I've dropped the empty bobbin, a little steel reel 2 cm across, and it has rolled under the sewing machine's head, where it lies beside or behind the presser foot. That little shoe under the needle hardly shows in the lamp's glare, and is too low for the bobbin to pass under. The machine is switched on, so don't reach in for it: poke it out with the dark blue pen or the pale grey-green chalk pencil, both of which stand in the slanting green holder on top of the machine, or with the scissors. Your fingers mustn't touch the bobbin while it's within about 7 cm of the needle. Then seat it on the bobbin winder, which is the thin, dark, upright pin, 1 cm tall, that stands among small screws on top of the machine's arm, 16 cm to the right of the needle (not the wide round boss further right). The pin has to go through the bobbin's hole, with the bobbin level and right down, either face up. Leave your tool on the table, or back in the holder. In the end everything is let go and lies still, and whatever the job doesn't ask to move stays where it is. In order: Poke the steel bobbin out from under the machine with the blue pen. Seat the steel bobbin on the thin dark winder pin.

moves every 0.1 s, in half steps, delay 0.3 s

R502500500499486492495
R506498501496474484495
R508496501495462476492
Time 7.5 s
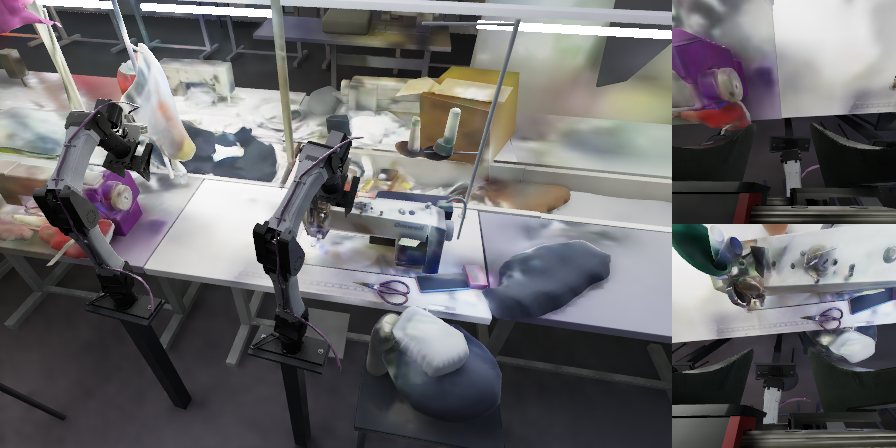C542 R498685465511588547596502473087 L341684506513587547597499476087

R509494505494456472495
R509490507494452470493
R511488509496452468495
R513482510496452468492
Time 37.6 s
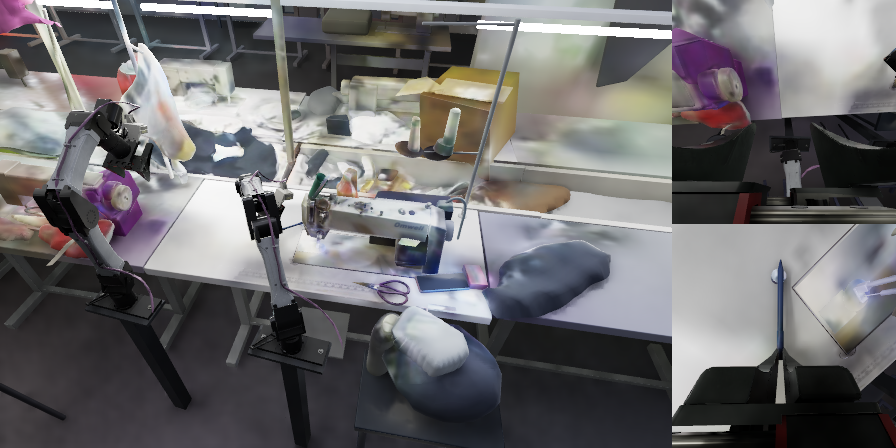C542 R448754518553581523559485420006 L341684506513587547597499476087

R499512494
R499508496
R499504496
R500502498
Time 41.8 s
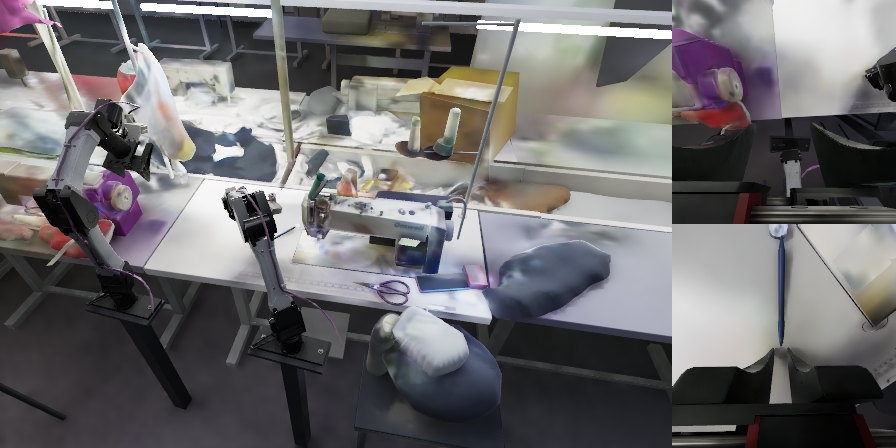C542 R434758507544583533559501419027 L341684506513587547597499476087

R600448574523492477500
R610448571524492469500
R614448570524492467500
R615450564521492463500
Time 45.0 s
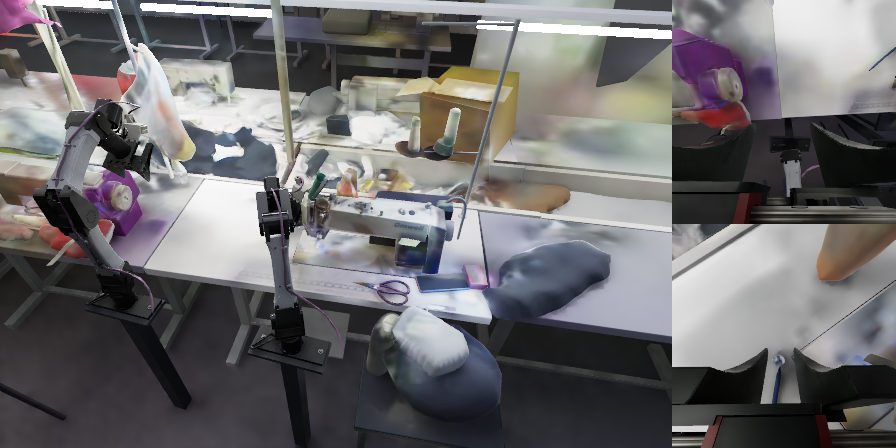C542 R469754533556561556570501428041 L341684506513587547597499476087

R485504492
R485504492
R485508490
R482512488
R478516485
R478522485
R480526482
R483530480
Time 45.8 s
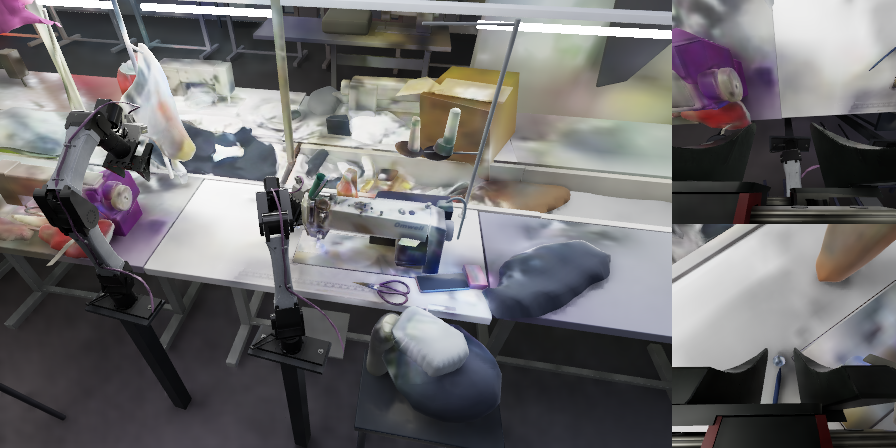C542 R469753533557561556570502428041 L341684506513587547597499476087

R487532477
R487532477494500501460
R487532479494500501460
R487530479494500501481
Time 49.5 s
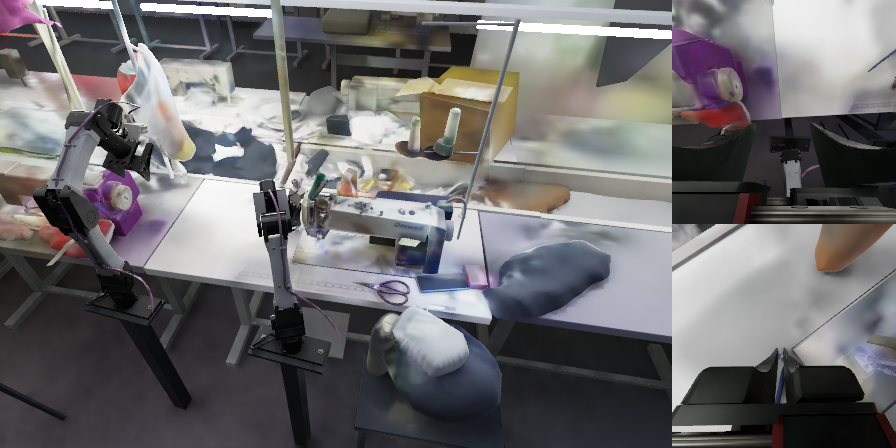C542 R467755529557562554569499427010 L341684506513587547597499476087

R483468494508500501518
R485468496508502501511
R495472505510502503505
R500476514510504503505
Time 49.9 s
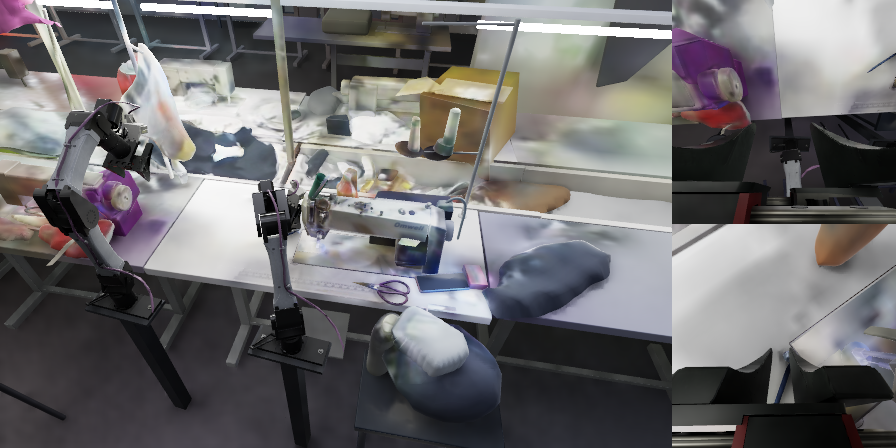C542 R464755527556563554570498429037 L341684506513587547597499476087

R504480516510504503500
R509484519510504503500
R507484519510504503500
R504484518510502501500
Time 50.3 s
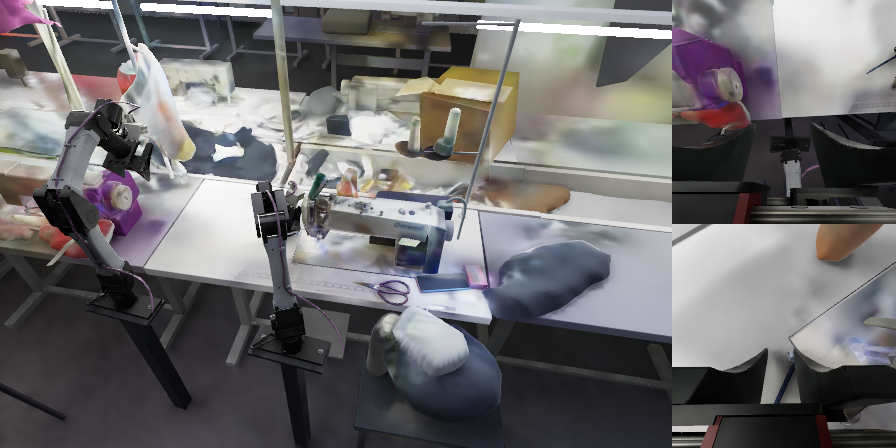C542 R464755526556563554571497429041 L341684506513587547597499476087

R504482518510502501500
R504484518510504501500
R504484516510504501500
R504482516510504501500
R504484516508504501500
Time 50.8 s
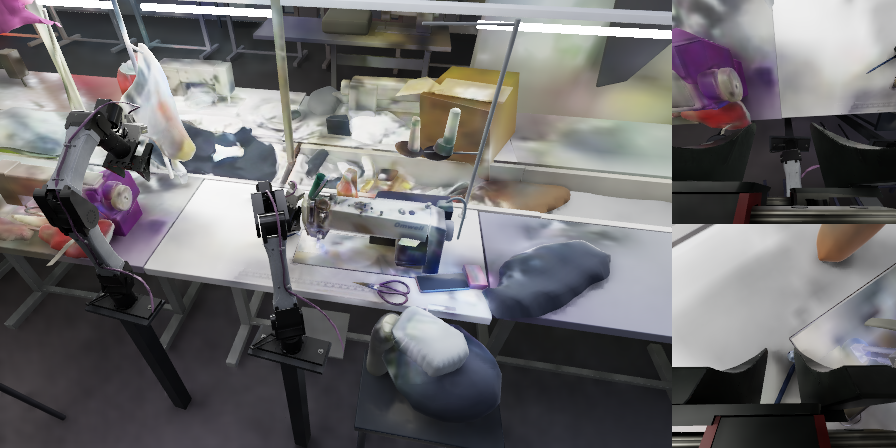C542 R464755526556563554571498430042 L341684506513587547597499476087

R504486512506504501500
R504486512506504501500
R504486512506502501500
R504486512506502501500
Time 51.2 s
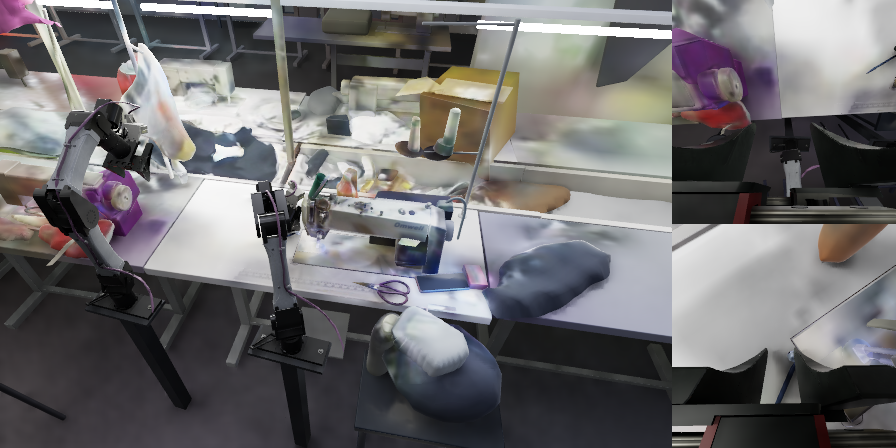C542 R463755527555563555571499430042 L341684506513587547597499476087

R503486510
R503488508
R503488508
R503488508
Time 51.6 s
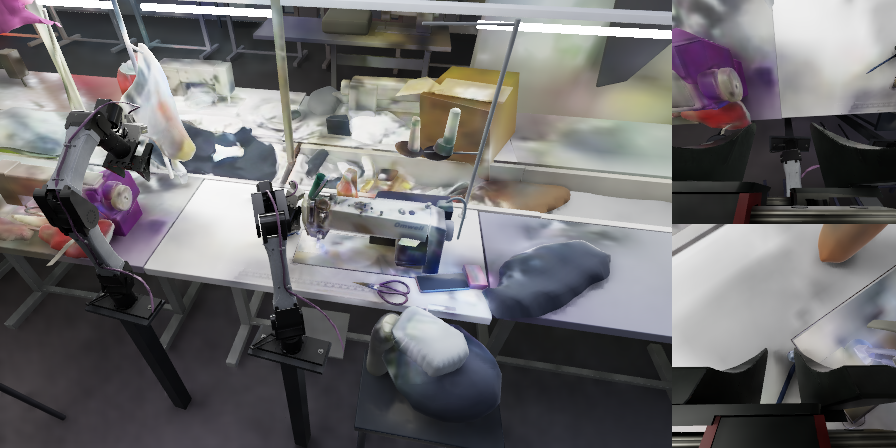C542 R464755527555563555570500429042 L341684506513587547597499476087

R501488506
R501490504
R501492504
R500492502
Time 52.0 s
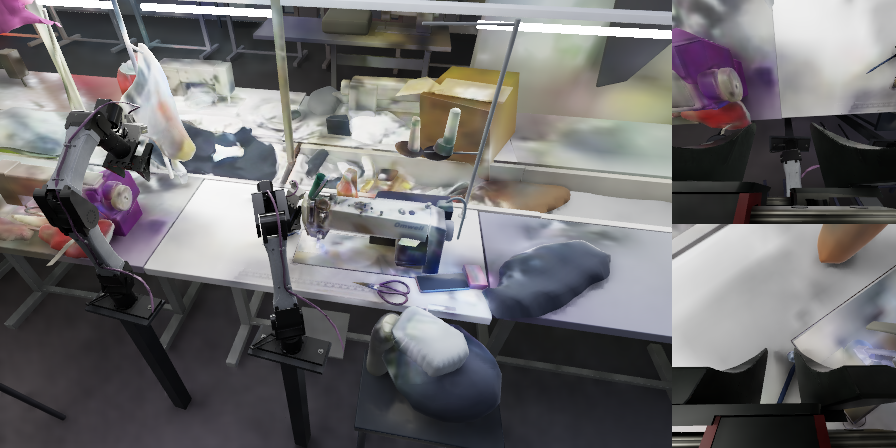C542 R464755528555563555570501429042 L341684506513587547597499476087

R500494502
R500496500
R500496500
R500496500
R500496500
R500496500
R500496500
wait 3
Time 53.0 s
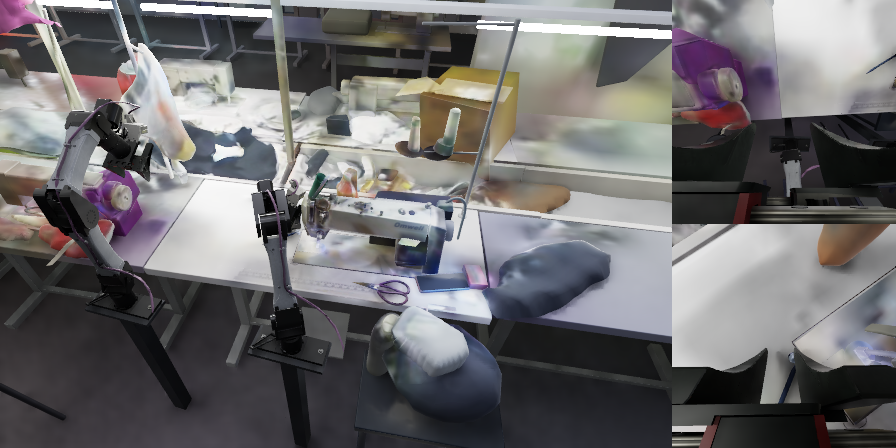C542 R464754528555562556570501429042 L341684506513587547597499476087

hold
R497484494500506500500
R495470489500512500500
R495474478502526500500
R490482471506536501500
R488492481510530503500
R490506485511532505500
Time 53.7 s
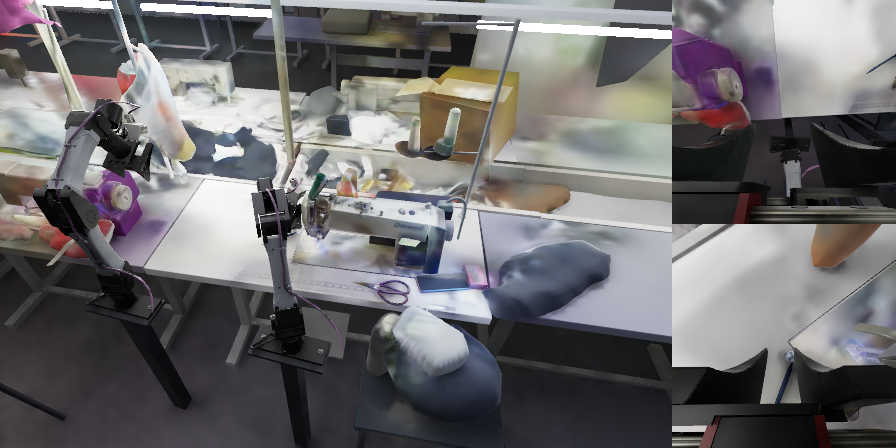C542 R465751526559563550566497425042 L341684506513587547597499476087

R497520476504534503500
R497526476504534501500
R498528488508524501500
R502526500508516501500
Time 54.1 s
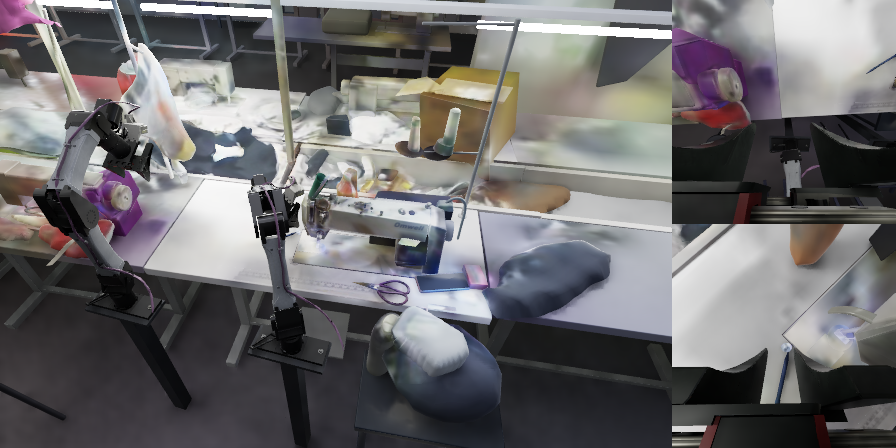C542 R464748522566563541554498416042 L341684506513587547597499476087

R508526501504510499500
R510530501500508500500
R512530498
R508526499
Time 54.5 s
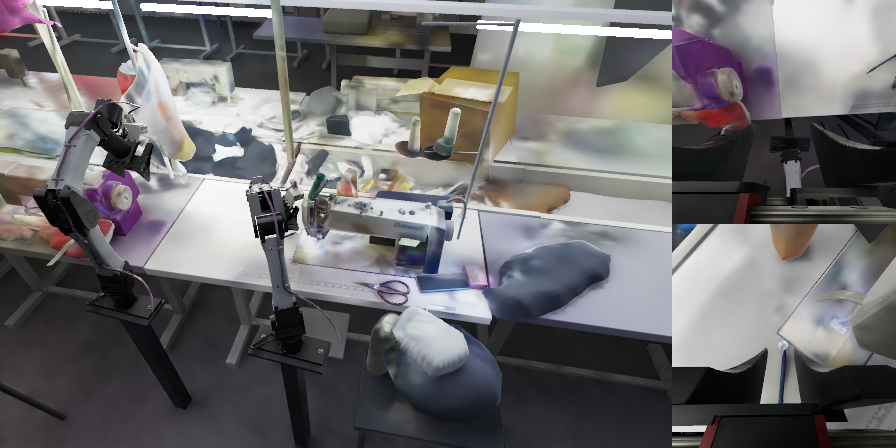C542 R464749521569562537546502411042 L341684506513587547597499476087

R508522497
R507522495
R507522495
R507522495
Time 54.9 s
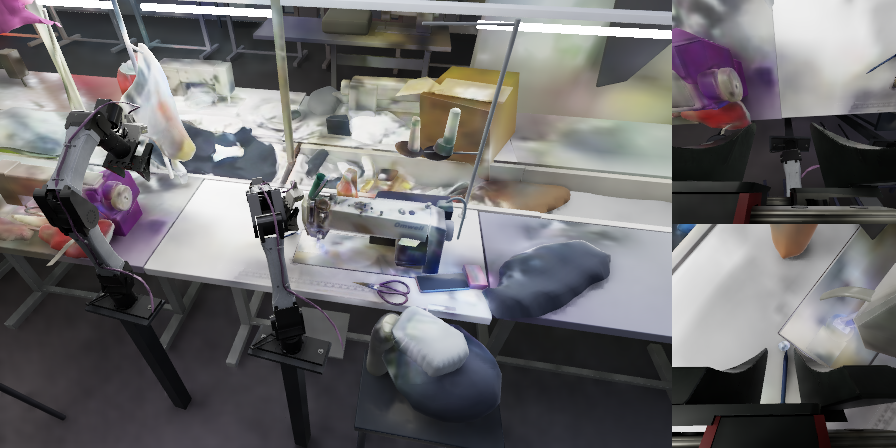C542 R464750522569562537546502411042 L341684506513587547597499476087

R507522495
R507518495
R508512497
R504506498
R502504498
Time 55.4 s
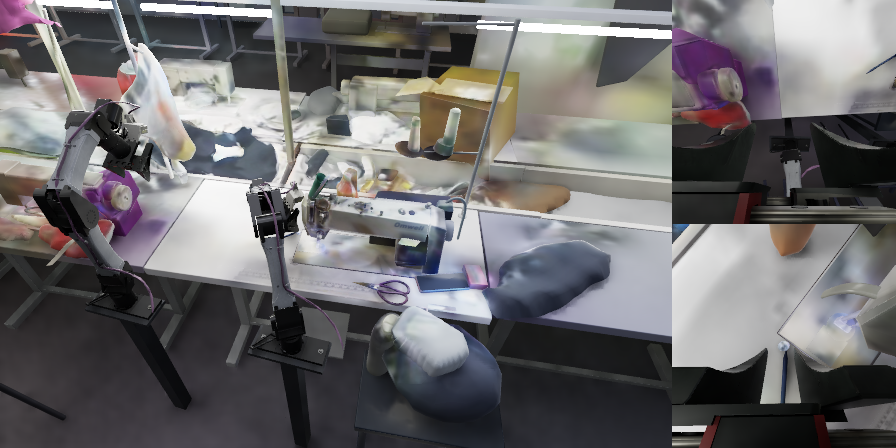C542 R464752521570562536545501411042 L341684506513587547597499476087

R502504498
R502504498
hold
hold
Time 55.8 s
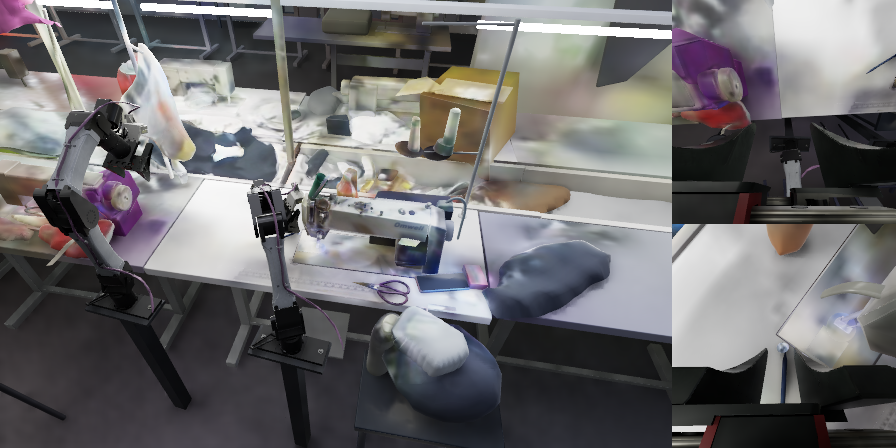C542 R465753522570562536544502410042 L341684506513587547597499476087

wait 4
R499502496
R501508496
R503514496
R505518495
R505516493
R505516493
R503514496
R503514496
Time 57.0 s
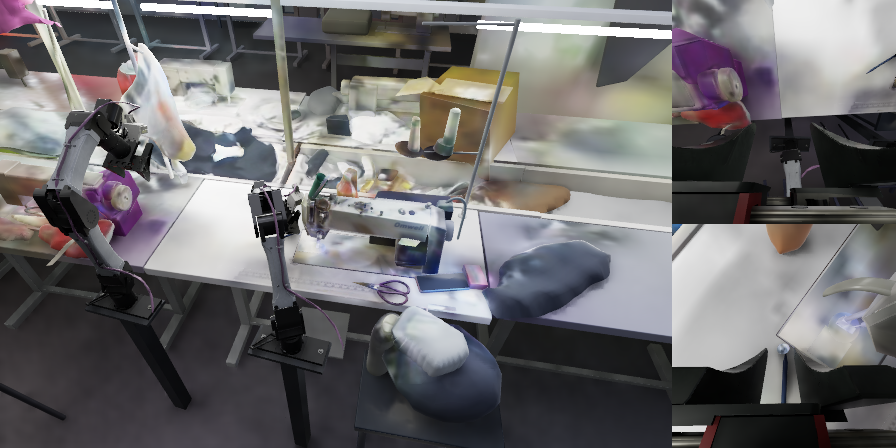C542 R466755522570562536544503410042 L341684506513587547597499476087

R503512496
R501508494
R501506494
R501504496
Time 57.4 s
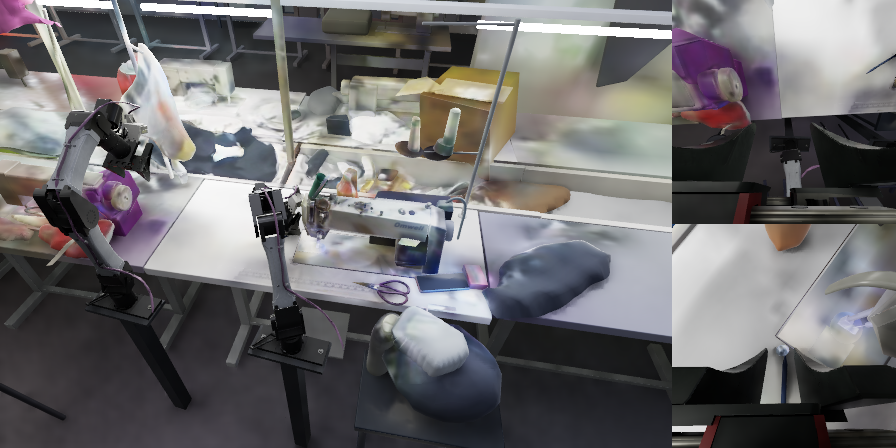C542 R466756522570562536544503410042 L341684506513587547597499476087

R499504496
R499504496
R499504496
R499502496
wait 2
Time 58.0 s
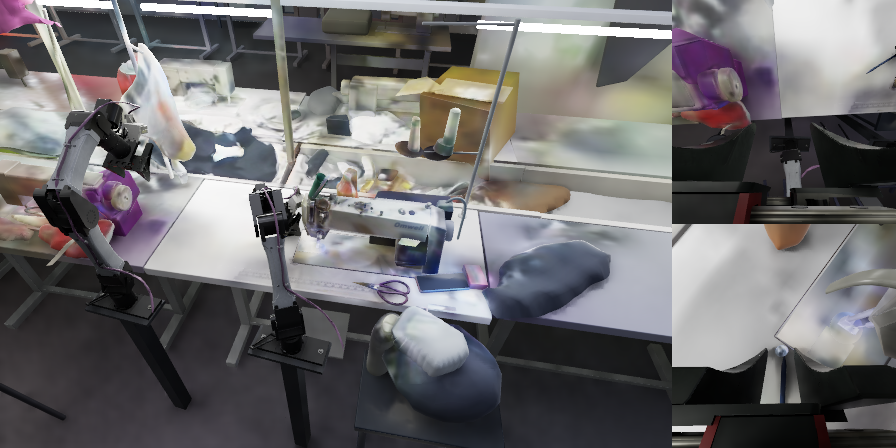C542 R466757521570562536544502410042 L341684506513587547597499476087

hold
R500500500500500500460
R500500500500500500460
R500500500500500500480
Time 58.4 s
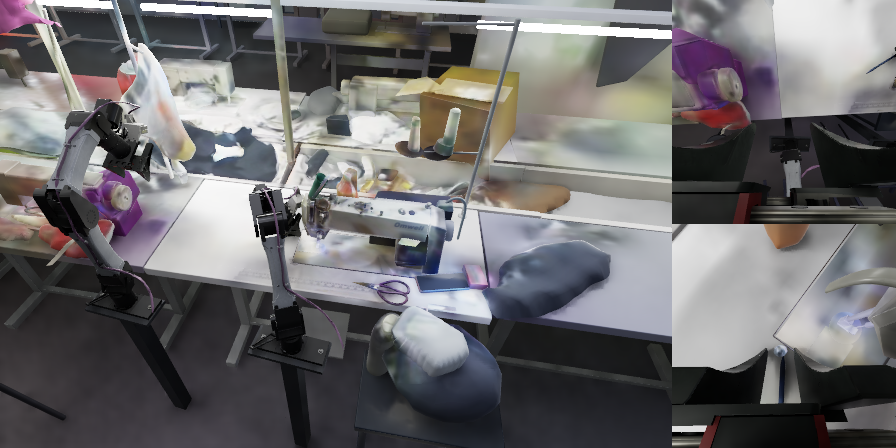C542 R466757521570562536544501410042 L341684506513587547597499476087

R498500500500500500482
R500500500500500500482
R500500500500500500482
hold
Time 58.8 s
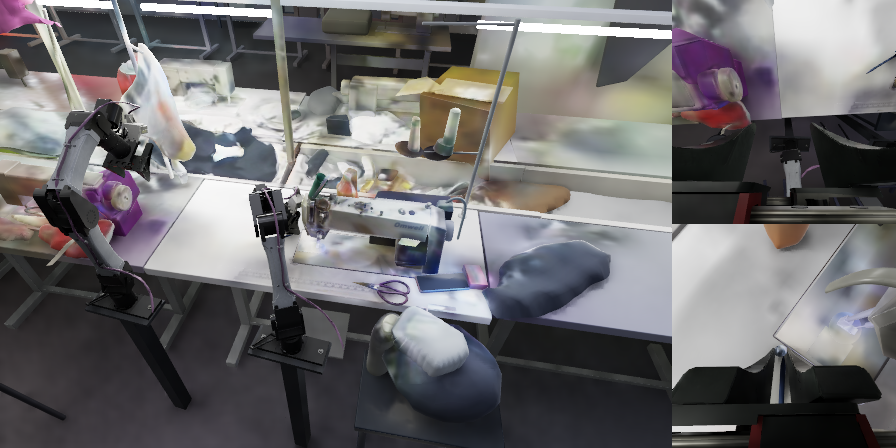C542 R466757521570562535544501410019 L341684506513587547597499476087

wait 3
R501496504
R501492508
R500482516
R499474526
R492456531
R488442530506500503490
R487448526508500503490
R489464522508500503490
R492476515508500503490
